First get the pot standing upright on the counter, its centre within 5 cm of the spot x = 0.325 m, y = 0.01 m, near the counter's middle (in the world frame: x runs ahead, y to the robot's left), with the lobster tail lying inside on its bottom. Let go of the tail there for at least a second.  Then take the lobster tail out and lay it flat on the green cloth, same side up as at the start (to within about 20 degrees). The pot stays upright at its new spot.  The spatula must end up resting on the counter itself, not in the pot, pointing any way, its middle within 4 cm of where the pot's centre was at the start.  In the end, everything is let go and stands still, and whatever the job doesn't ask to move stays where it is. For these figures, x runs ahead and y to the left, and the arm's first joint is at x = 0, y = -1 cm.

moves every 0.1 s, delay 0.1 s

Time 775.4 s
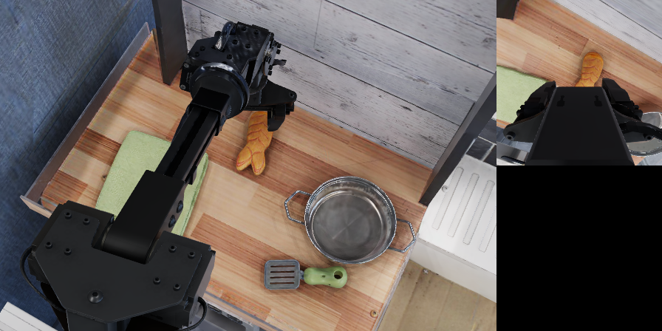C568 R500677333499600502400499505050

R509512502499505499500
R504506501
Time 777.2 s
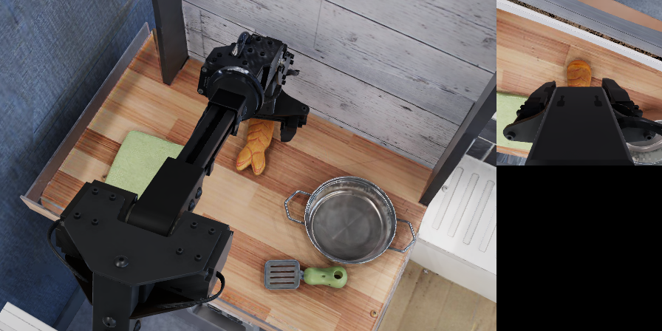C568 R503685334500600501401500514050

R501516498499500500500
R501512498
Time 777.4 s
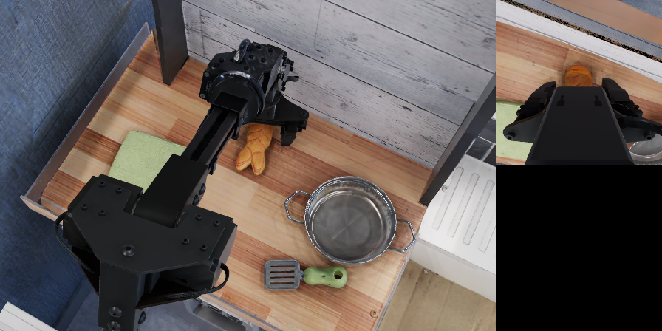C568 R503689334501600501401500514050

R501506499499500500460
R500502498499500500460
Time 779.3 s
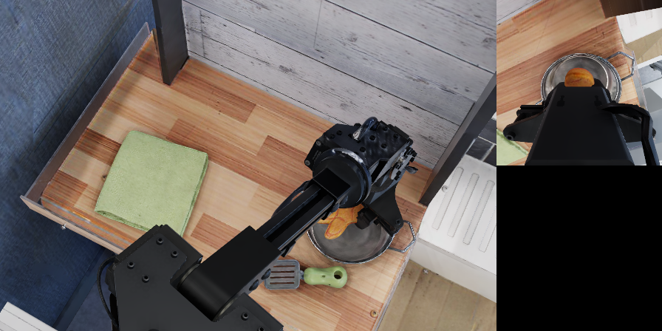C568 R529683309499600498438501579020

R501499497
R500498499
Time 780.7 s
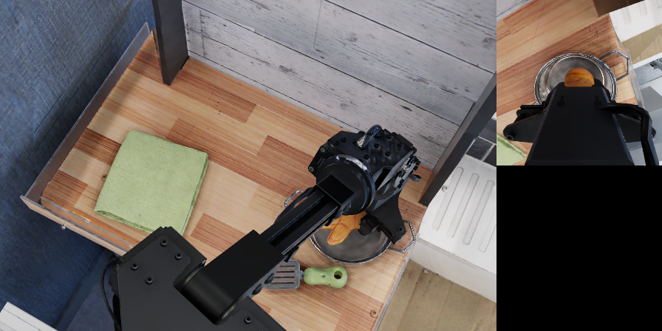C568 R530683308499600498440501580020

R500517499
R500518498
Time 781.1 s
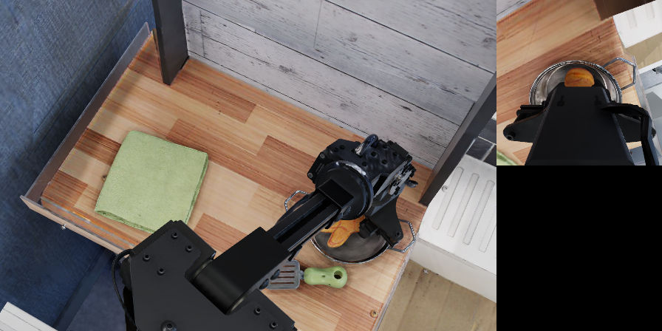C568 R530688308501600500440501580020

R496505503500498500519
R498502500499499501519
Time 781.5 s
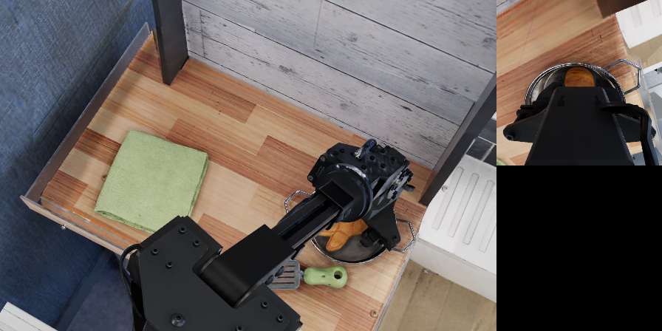C568 R530691308501600500440501580036

R498500501
R498500500
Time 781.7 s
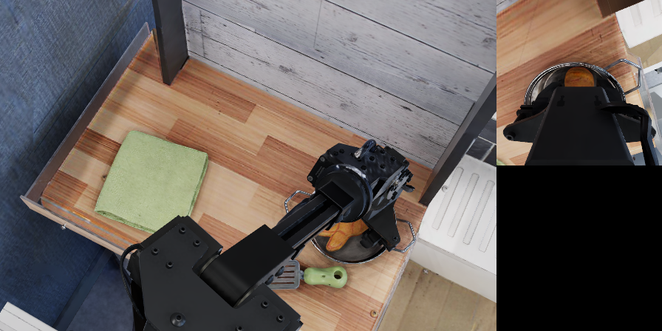C568 R530691308501600500440501580037

R498500500
R500487503
R502475505
R494470512500501500500
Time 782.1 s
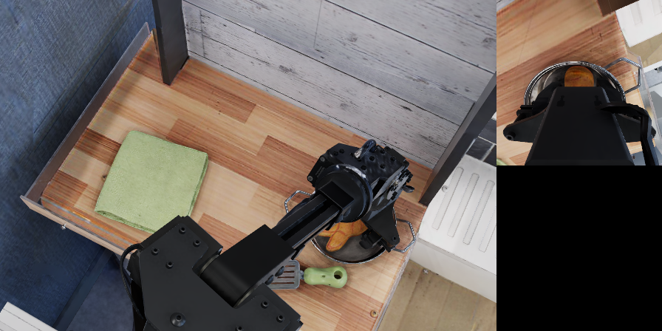C568 R529690307499600498440501580037

R489466520501503499500
R481478523501502499491
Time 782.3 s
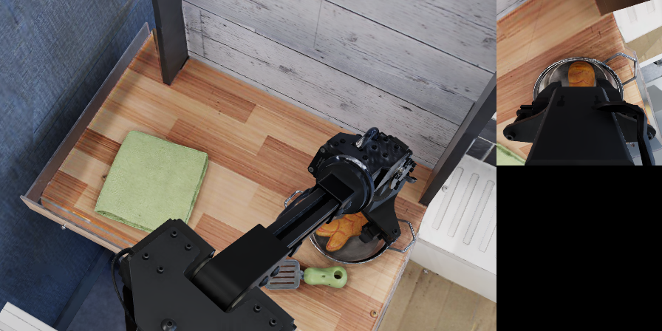C568 R528685309498600497443501582037

R478490522501502499491
R482499515501500499493
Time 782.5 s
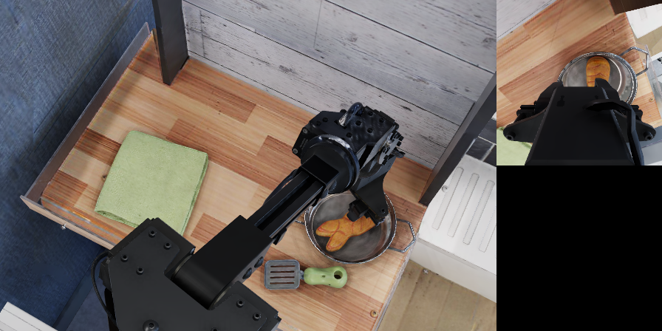C568 R525682314499600498446501584031

R488503509500499499500
R494501505
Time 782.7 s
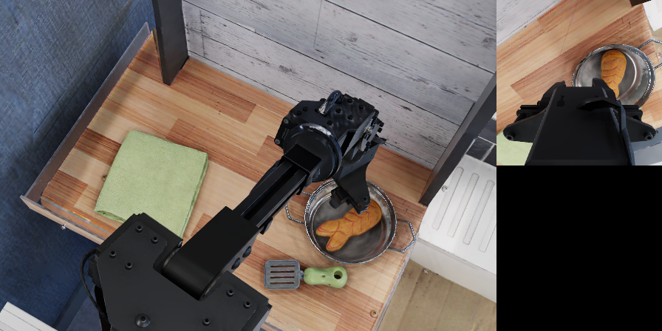C568 R522682316499600498447501585027

R499498503
R500497502
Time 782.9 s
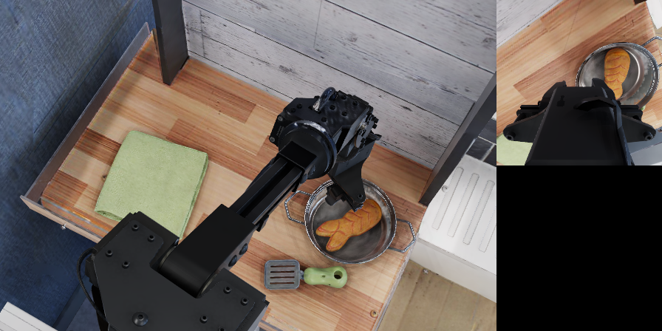C568 R521682317499600498448501585027

R499497502
R499498501
R499498501
R500497502
R500497502
R499497502
R500497502
R500497502
R499497502
R499498502
R500497502
R500507501
R498519501
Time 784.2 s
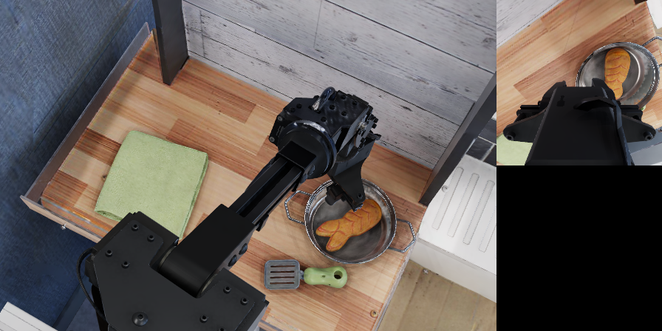C568 R521682317500600499448501585027

R498519500
R497518498
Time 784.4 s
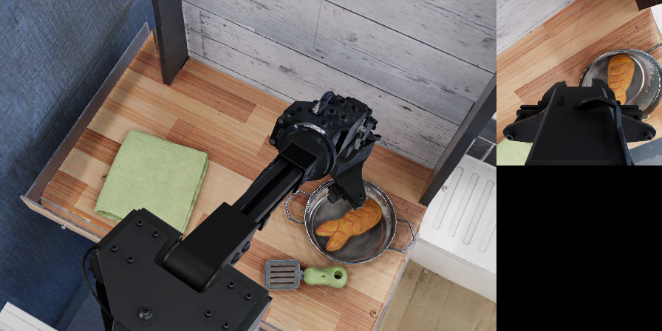C568 R522686318501600501448500585027

R498508500500498500473
R498503499499498501473
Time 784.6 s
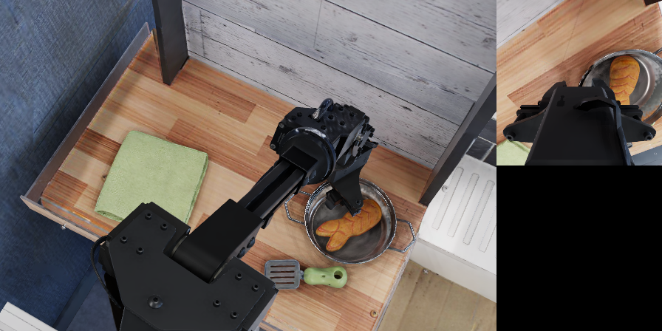C568 R521688317500600500448500585020

R498500500499498500488
R498501500500499500493
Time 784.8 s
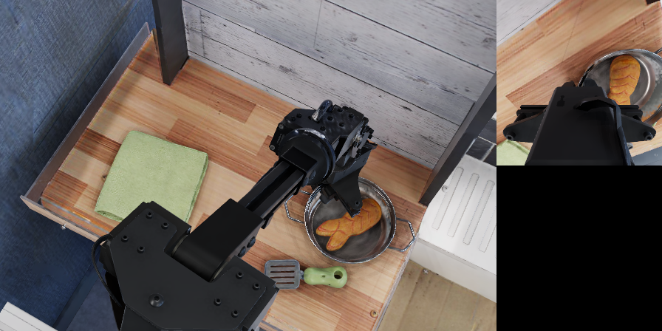C568 R521689317501600500447500585008

R499500500500499500493
R498501500499498501493
R499487503
R500474506
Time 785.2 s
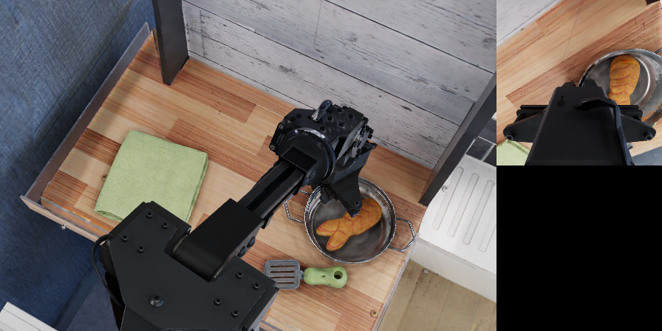C568 R521689317500600499448501585008

R485474511
R471477518
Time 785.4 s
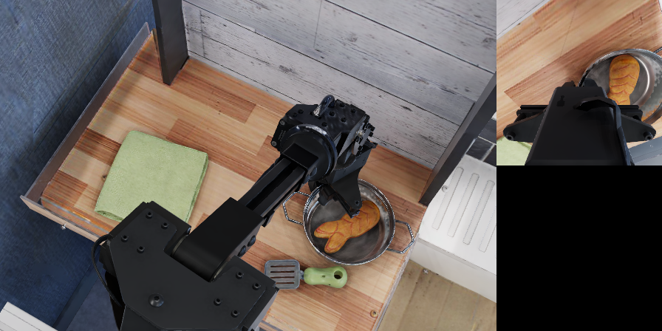C568 R520687317498600496448502585008

R459484522502497499493
R454491522502497499493
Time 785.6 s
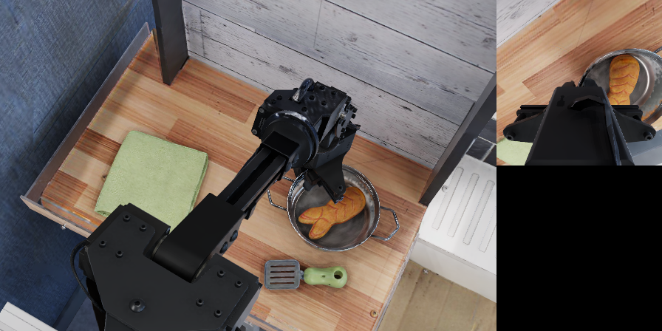C568 R514684321499600497449502586008

R458496515500496499493
R463497512501496499493
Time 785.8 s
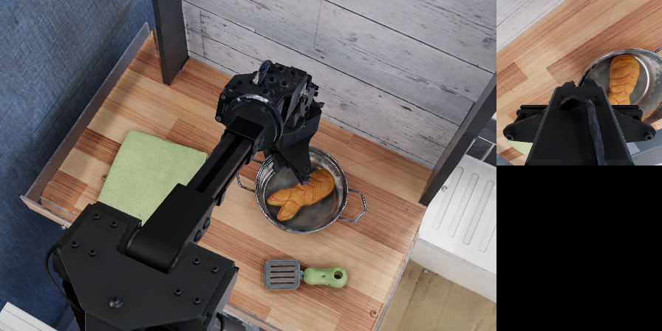C568 R506683325499600498449501586008

R473501506500497500493
R482503503500497500493
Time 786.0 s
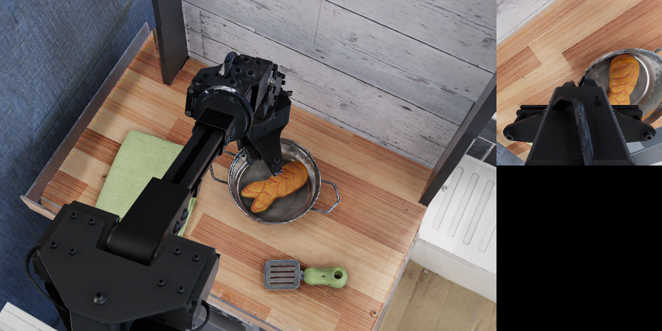C568 R499683327499600498448502586008

R492500502
R497498501
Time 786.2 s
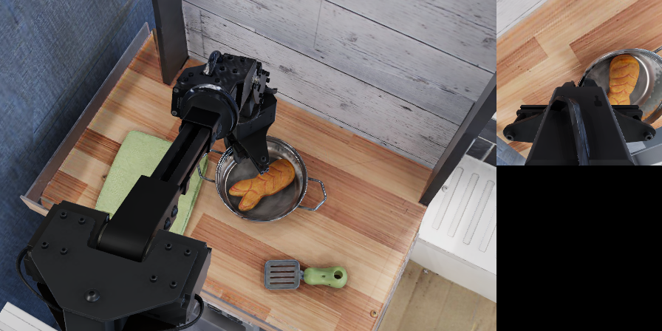C568 R497684327499600498448501585008

R499498501
R499498500
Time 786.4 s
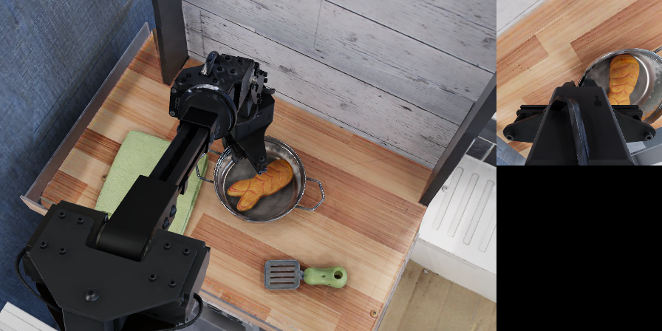C568 R496684327499600498448501585008

R499497501
R499498500
R499498500
R499498501
R499498500
R499498500
R499498501
R499498501
R499498500
hold
R499498501
R498507500
R499516498
R499516497
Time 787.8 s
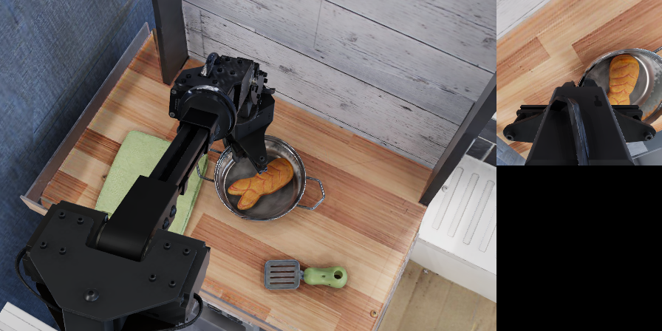C568 R497685328500600500448500585008

R498513498
R499506500500499500515
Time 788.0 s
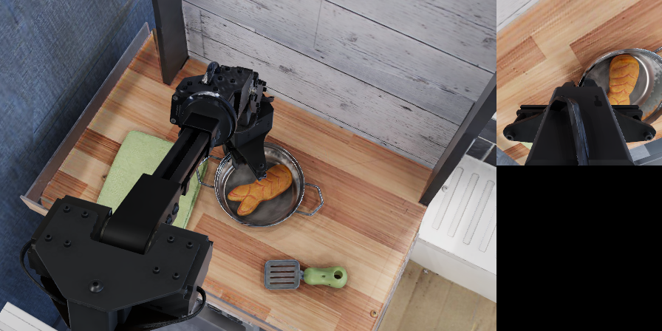C568 R497688327500600499448500585008

R499501500500498499515
R498502499499498500511
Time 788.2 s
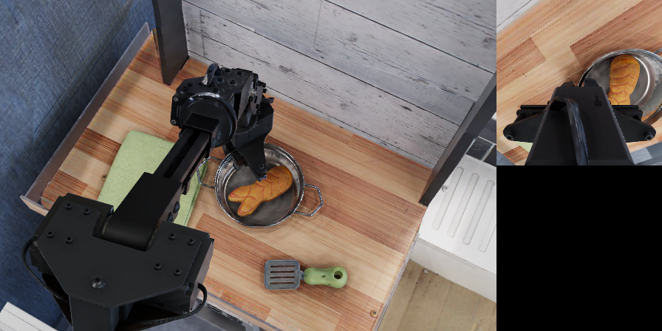C568 R497689327500600500448500585015

hold
R498500500
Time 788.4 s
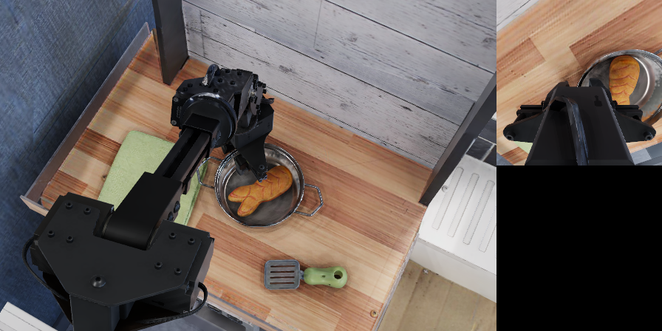C568 R497689327500600500447500585021

R498500499
hold
R499486503
R500474505
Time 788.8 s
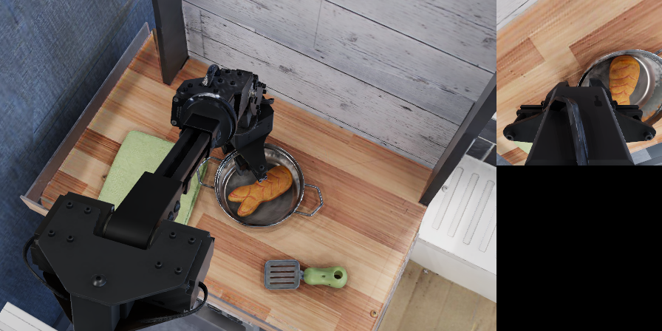C568 R497689327500600499447501585021

R507466498501498500509
R515462490502497499509
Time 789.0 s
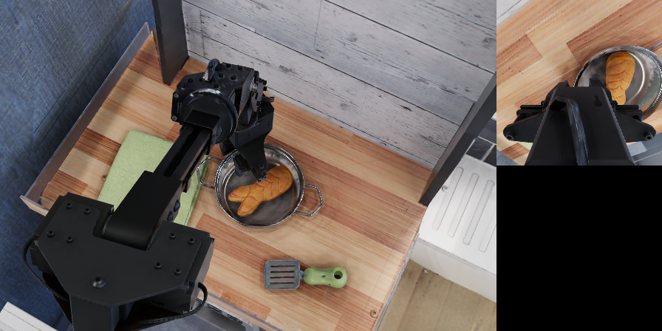C568 R497686326499600496447503585023

R517478480502495499519
R520497472501495500515
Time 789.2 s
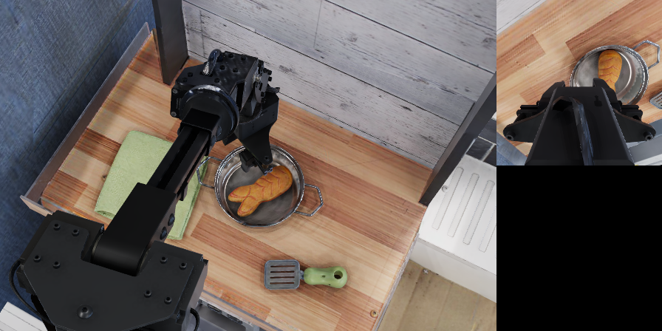C568 R499679325500600498445502583033

R512509477500497500509
R505510490
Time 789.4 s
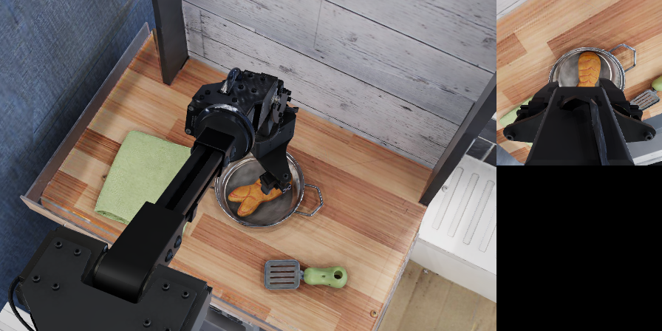C568 R503680319500600497443502582044

R501504497
hold
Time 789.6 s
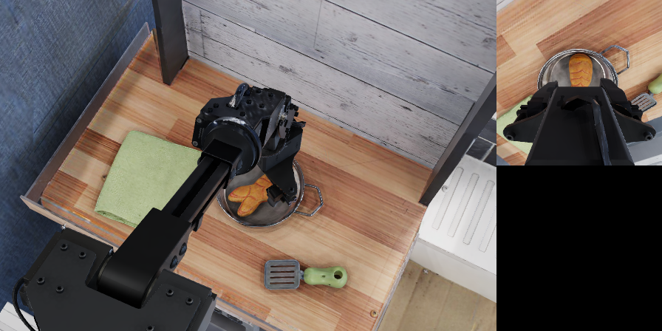C568 R504682318501600498443502582045

hold
hold
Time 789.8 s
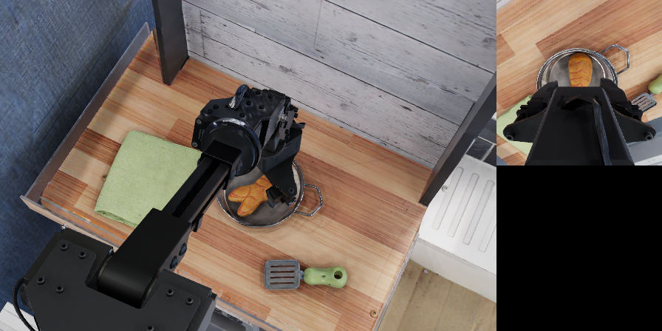C568 R504682318501600498443502582045

R496507499
R492515499500500500500
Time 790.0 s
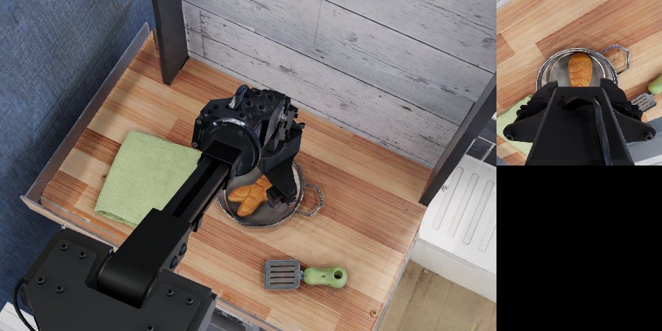C568 R504682318501600499443502582045

R493519499
R496519499
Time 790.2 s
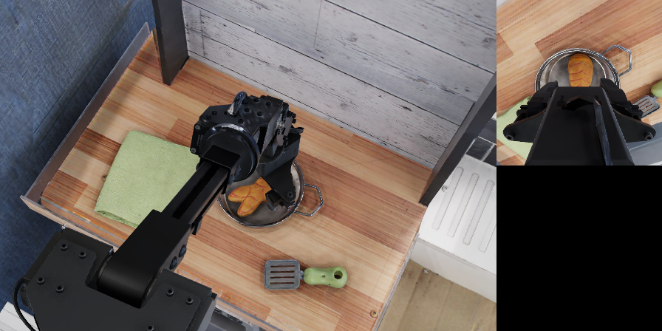C568 R503684317501600500442501582045

R497517499
R498512499
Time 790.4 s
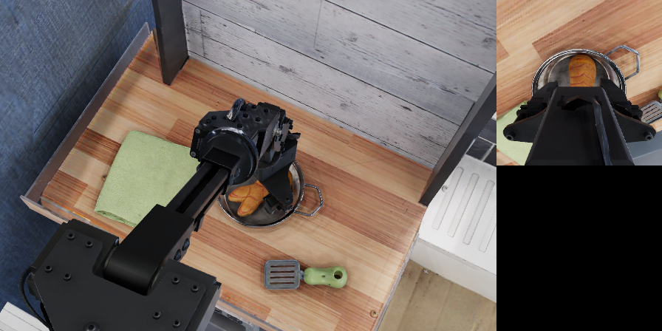C568 R503688317501600500442500582045

R498507500499500501465
R498503499499500501465
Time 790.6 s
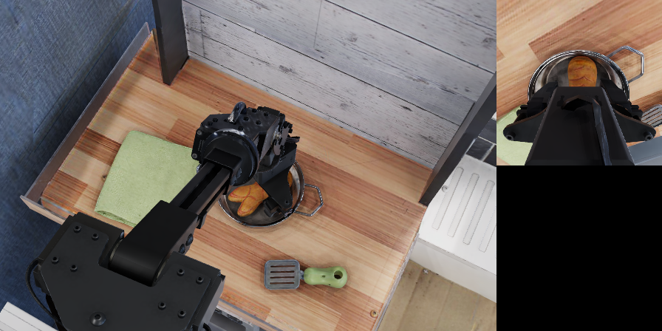C568 R503690317501600500442501582038

R498501500500500500478
R499501500500500500492
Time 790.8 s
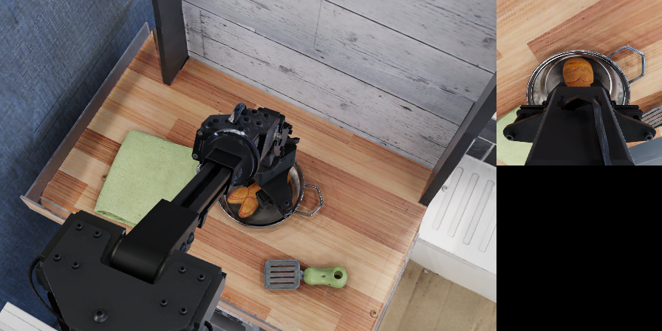C568 R503690317501600500442501582019

R499501500500500500492
R498501500499499500492
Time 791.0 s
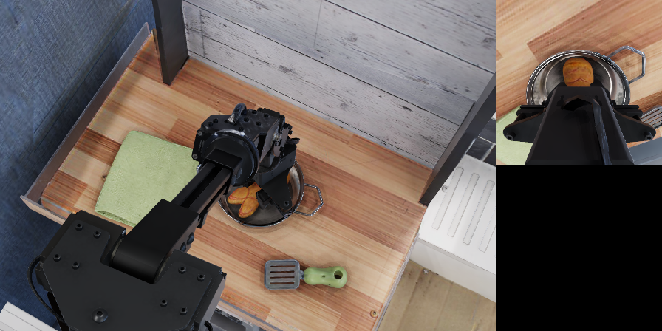C568 R503690317501600500442501582019

R500487503
R500473506
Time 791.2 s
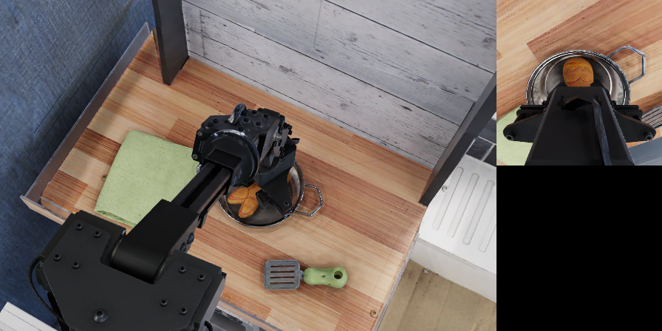C568 R503690317501600499442501582019

R496461506
R493453506502500499490
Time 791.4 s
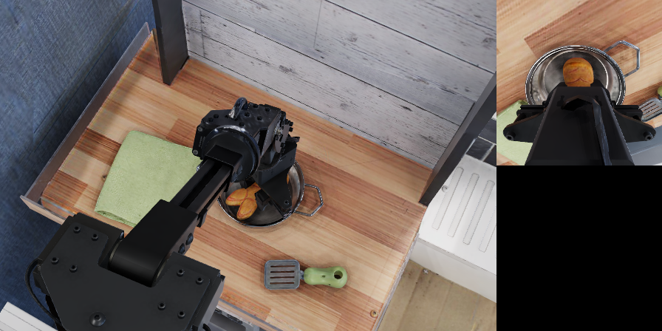C568 R502687316499600495442503582019

R469468506503502499490
R447485508503504499490
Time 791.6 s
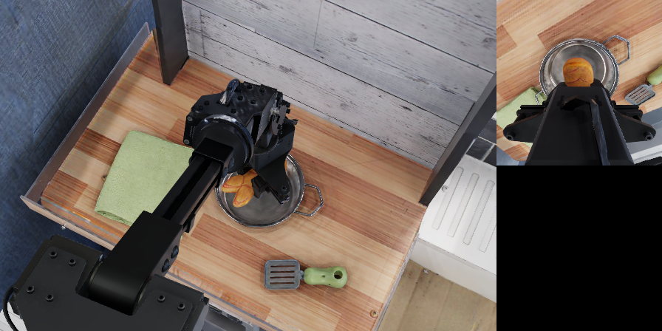C568 R500678318500600497445503583019

R437497505501501500490
R437503502499500500490
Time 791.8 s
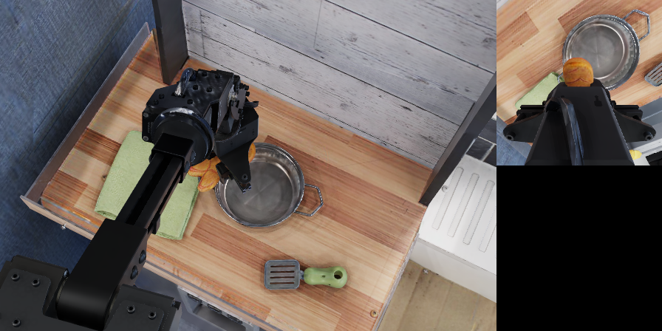C568 R489676320500600499449501586019

R453511498
R465518497500498500490
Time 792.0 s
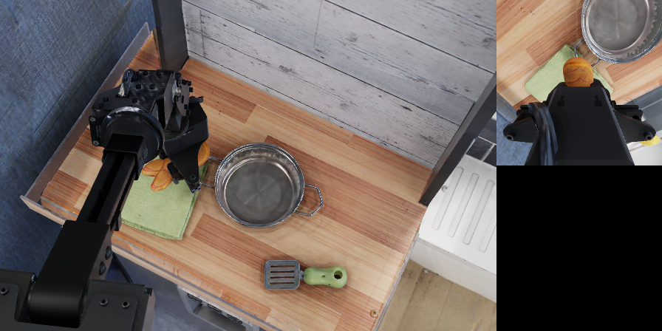C568 R478677320500600498451501587019

R482519496
R494516498
